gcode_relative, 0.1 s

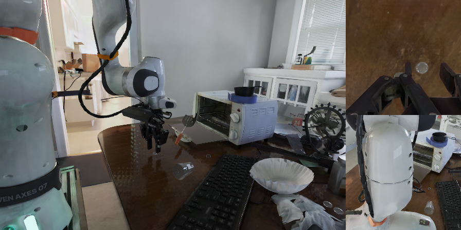R 364 180 28, 0 0 -100, -34 94 0, 45. Camera 90 -432 354, 49 83 -27, 86 -50 1

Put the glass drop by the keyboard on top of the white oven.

G91 G1 X0.0 Y-0.1 Z-1.8 A0.0 B0.0 C0.0 S44.4
